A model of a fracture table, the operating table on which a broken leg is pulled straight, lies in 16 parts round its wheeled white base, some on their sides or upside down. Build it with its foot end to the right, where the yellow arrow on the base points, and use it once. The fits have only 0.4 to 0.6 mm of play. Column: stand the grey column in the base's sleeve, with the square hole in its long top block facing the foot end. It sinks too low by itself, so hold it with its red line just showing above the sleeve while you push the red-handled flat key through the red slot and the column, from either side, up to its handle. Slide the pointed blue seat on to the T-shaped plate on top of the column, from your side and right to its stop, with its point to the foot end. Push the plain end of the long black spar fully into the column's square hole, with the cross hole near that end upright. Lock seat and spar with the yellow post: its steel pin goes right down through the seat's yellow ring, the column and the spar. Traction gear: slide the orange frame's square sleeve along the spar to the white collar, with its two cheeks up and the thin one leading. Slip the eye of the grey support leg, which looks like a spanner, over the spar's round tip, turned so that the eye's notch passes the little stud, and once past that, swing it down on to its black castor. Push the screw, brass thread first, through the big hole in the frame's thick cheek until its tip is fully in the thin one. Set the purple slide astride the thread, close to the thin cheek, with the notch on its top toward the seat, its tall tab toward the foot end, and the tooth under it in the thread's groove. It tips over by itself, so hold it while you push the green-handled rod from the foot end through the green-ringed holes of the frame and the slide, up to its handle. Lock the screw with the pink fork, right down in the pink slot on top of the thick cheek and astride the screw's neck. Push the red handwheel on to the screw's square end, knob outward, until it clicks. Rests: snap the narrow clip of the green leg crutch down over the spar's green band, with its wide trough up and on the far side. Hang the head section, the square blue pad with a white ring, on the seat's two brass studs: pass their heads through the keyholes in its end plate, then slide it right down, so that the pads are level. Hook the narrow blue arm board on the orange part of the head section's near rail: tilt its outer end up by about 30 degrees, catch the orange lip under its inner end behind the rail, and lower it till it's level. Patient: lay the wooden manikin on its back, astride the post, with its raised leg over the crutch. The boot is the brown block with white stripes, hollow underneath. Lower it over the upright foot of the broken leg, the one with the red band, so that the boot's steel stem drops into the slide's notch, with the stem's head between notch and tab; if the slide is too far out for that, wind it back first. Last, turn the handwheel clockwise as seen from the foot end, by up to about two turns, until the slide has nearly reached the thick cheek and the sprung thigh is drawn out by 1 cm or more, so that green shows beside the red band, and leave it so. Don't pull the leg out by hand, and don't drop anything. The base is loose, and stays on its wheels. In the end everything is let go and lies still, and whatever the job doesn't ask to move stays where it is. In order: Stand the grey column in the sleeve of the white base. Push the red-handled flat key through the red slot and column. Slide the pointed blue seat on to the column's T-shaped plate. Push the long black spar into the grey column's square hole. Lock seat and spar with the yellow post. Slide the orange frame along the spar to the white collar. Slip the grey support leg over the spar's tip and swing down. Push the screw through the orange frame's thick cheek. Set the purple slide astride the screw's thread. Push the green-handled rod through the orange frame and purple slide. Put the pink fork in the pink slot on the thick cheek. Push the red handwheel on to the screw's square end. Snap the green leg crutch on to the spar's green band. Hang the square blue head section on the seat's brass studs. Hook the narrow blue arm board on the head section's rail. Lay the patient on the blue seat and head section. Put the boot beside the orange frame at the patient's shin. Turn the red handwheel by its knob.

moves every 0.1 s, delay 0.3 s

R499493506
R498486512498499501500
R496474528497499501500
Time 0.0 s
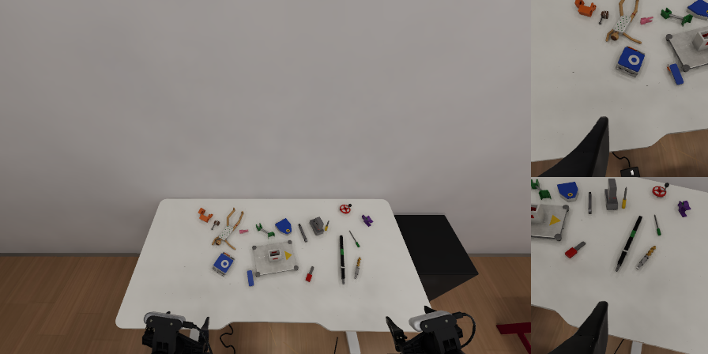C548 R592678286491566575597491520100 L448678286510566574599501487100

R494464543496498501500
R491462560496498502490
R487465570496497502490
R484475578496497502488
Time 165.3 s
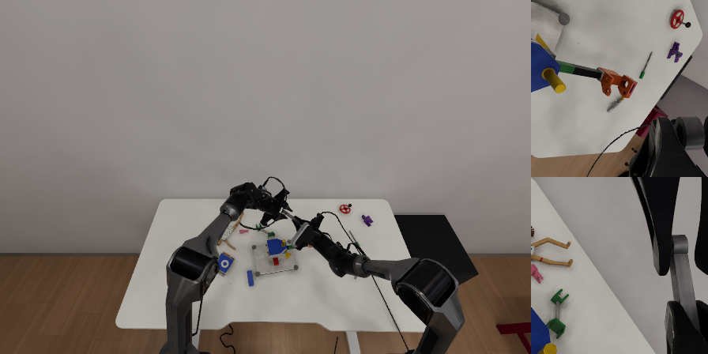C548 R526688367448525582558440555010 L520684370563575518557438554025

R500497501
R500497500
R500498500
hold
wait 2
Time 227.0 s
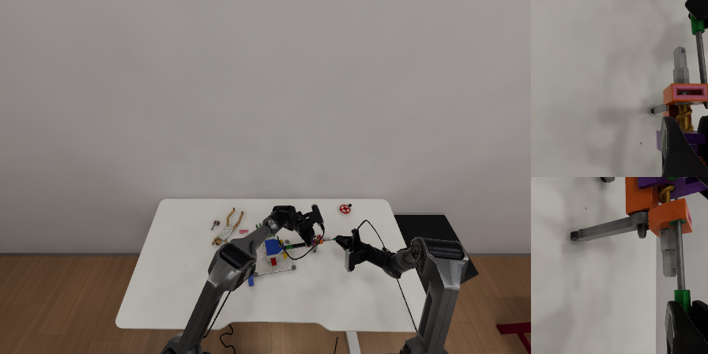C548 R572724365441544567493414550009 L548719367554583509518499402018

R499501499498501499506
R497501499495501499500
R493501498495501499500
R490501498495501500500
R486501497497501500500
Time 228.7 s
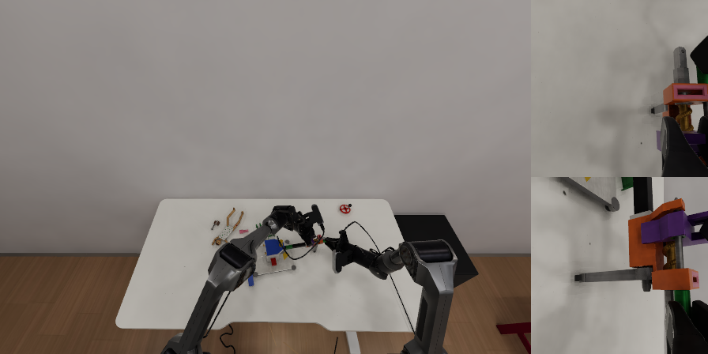C548 R560724363442548566493417555010 L548719367554583509518499402018

hold
R500500500500500500517
R500500500500500500517
R500500501500500500513
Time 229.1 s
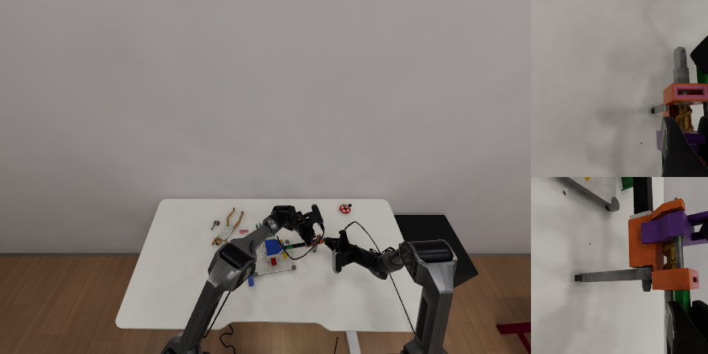C548 R560724363442548566493417555010 L548719367554583509518499402018

hold
hold
hold
L500500500500500500514
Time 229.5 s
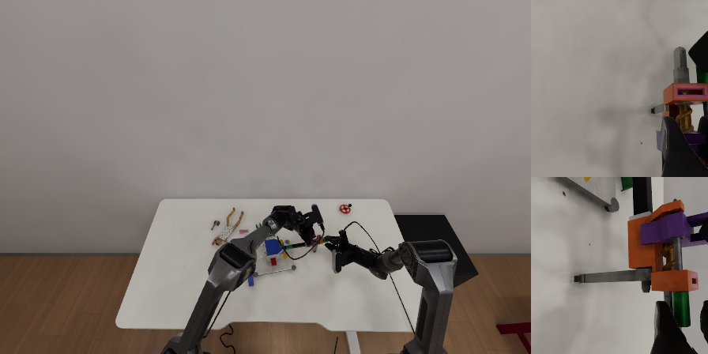C548 R560724363442548566493417555025 L548719367554583509518499402018

L500500500500500500514
L500500500500500500512
hold
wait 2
L495491499
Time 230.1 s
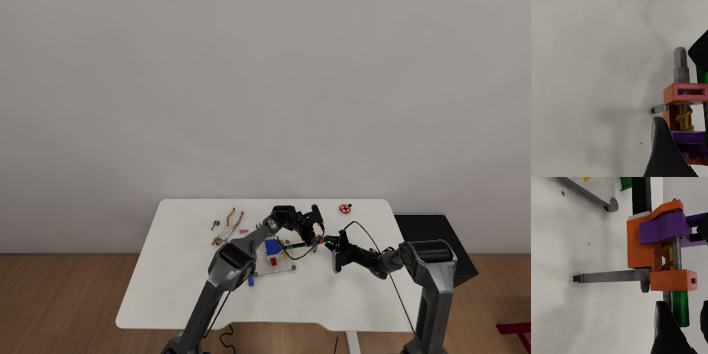C548 R560724363442548566493416555025 L548719367554583509518499402030

L489483498
R507496493 L485478497
R513490487 L483474499
R521487482499502500500 L474482507501501503500
R525486480498504500500 L465493514501501505500
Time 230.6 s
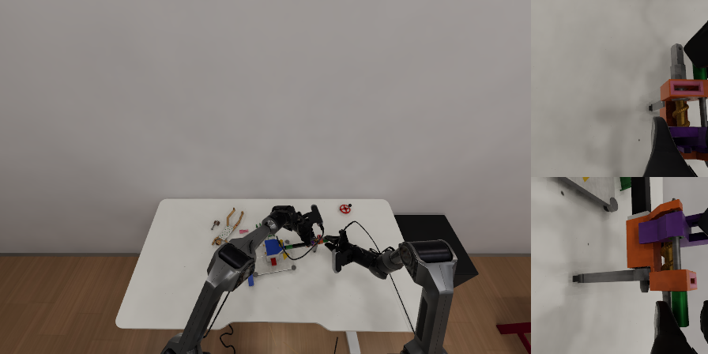C548 R560724363442548566493416555025 L547718366554584509518499402030

R542488490495515498500 L449508524501502510500
R558491500492526496500 L437518534502502513500
R575494502487538496500 L428524537502502515500
R586495500485545498500 L424530535500502516500
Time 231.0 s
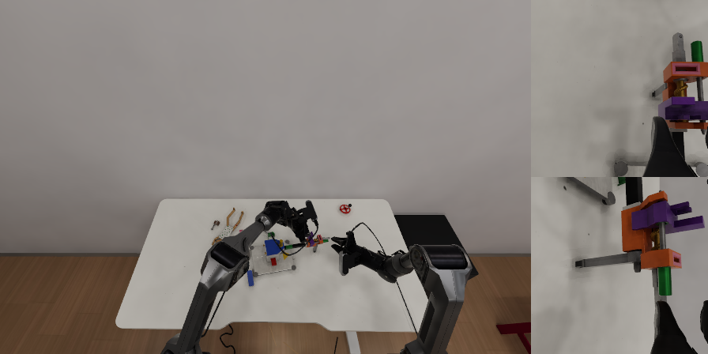C548 R567720359445549568495417555025 L539714368552585509518499402030

R589495487483550503500 L421531529499502516505
R588496476482552507500 L420530525498502516505
R577498461482553512500 L419528520497502515500
R568499451483553516500 L418526518496502515500
